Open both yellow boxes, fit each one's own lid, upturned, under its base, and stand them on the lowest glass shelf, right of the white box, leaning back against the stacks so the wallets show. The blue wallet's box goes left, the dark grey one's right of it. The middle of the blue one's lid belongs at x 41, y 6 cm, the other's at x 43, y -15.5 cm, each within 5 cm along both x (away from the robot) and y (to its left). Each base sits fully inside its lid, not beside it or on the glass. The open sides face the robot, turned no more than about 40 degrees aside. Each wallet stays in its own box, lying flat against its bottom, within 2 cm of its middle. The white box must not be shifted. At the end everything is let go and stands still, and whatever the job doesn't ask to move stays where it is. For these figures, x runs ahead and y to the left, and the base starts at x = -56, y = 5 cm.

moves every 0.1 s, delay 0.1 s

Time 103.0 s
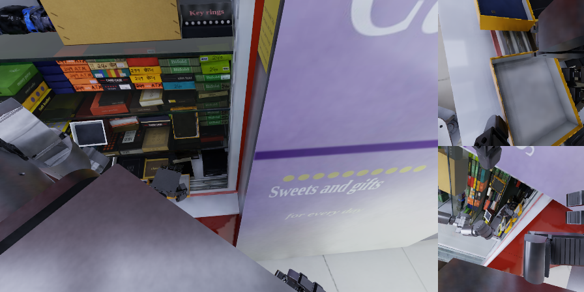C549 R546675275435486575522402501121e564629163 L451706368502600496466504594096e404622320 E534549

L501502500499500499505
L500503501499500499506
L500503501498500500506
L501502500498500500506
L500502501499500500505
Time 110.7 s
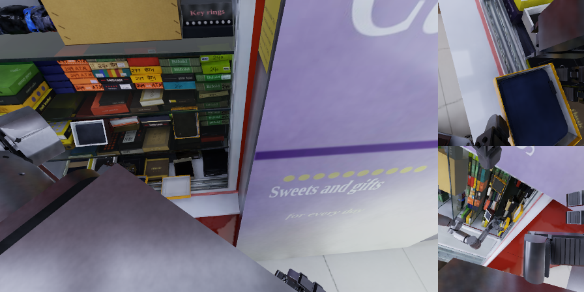C549 R546675275435486575522402501122e564629163 L404698363502600491470510595091e376603326 E534549

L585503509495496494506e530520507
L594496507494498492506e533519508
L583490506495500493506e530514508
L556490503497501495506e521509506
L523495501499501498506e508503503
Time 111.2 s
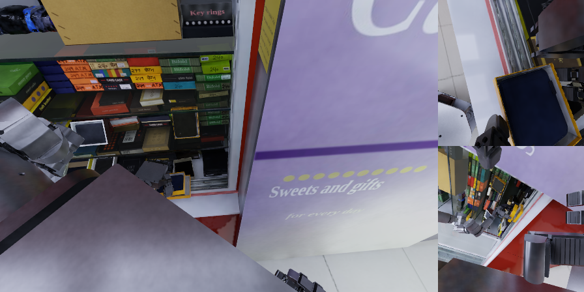C549 R546675275435486575522402501122e564629163 L447695367514598483469521593068e388610329 E534549

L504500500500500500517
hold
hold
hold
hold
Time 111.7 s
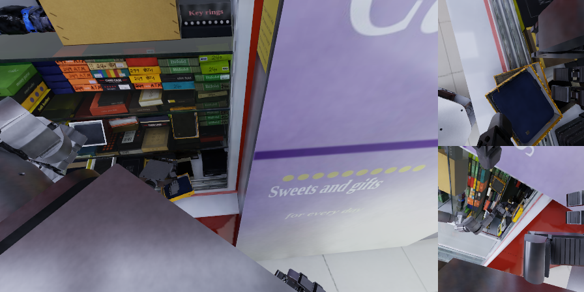C549 R546675275435486575522402501122e564629163 L447695367514598483469521593081e391612329 E534549

L502500497501494502540
L504500494503488505540
L506503493504486505516
L505505493504487504500
L504504494502491503500
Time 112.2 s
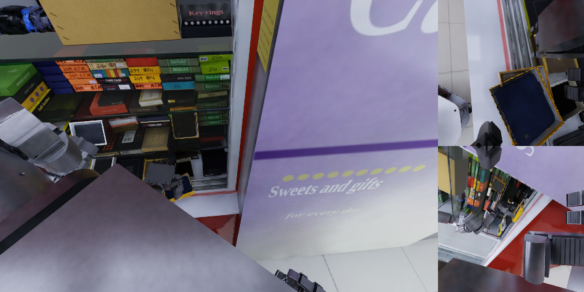C549 R546675275435486575522402501122e564629163 L448696365509599489453514587120e398618324 E534549

L504505496501495502500
L502506498501496502500
L502506498501497501500
L502505498501497501500
L501505498501497501500
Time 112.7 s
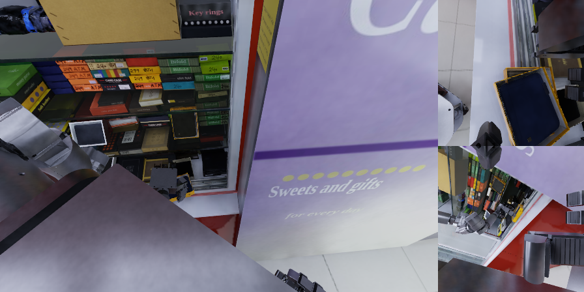C549 R546675275435486575522402501122e564629163 L449699364506600492444510582121e406622319 E534549

L501503499
L500503499
L500504500
L500504500
L501503500
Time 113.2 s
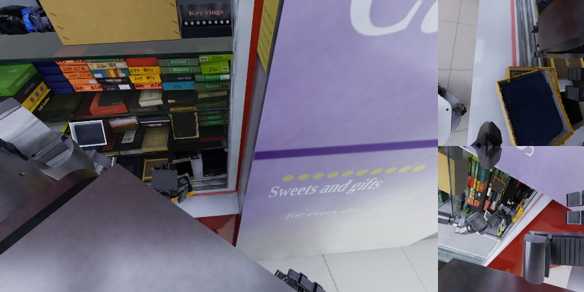C549 R546675275435486575522402501122e564629163 L449700364505600494442508581121e409624317 E534549

L500503500
L500503500
L500503500
L501503500
L500503500
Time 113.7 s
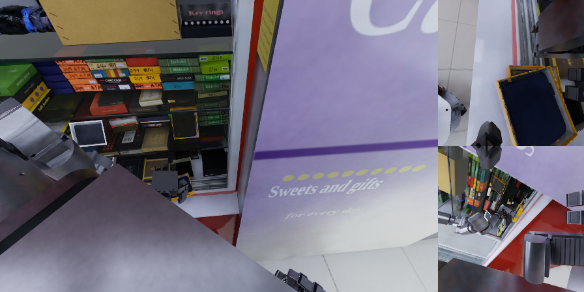C549 R546675275435486575522402501122e564629163 L449702364505600494442508581121e410624317 E534549

L500503500
L500503500
L501502500
L500502500
L500503500
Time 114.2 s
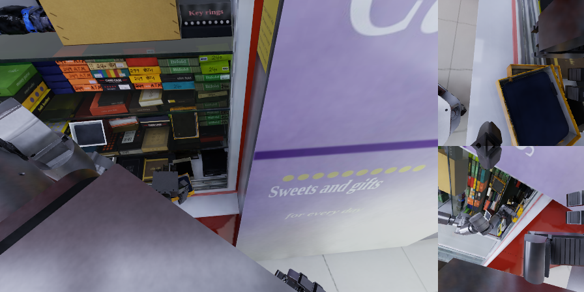C549 R546675275435486575522402501122e564629163 L449703364505600494442508581121e410624316 E534549

L500503500
hold
hold
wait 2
L500500500500500500492
L500500500500500500492
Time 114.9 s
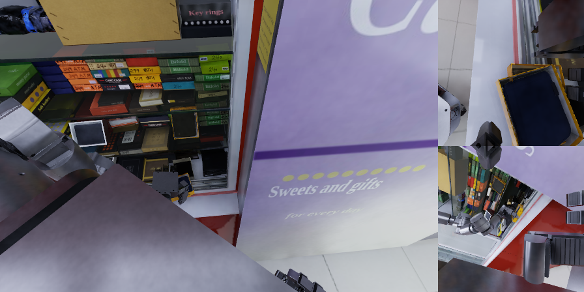C549 R546675275435486575522402501122e564629163 L449704364505600494442508581119e411624316 E534549

L500500500500500501484
L500501500500500501484
L500501500500500500493
L500500500500499500488
L500500500500500500506
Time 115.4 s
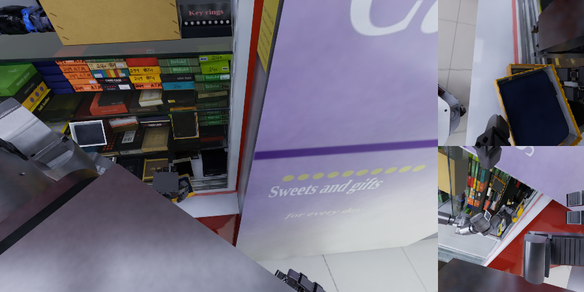C549 R546675275435486575522402501122e564629163 L449704364505600494442508581091e411624315 E534549

L500500500500500500507
L500501500500500500506
L500501500500500500507
L500500500500500500506
L500500500500500500507
L500500500500500500507
L500494500500500500507
L500489500500500500507
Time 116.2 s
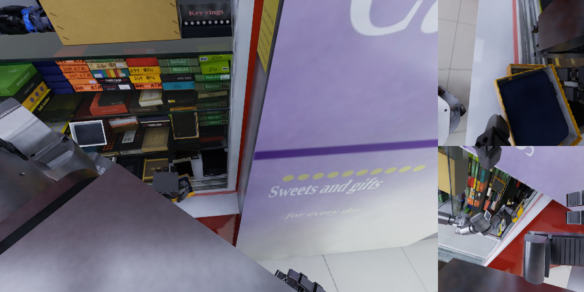C549 R546675275435486575522402501122e564629163 L449703363505600493442508581091e410624316 E534549

L500487500500500500507
L500486500500500500507
L500489501500500499507
L500495501500500500507
L500499500500500500506
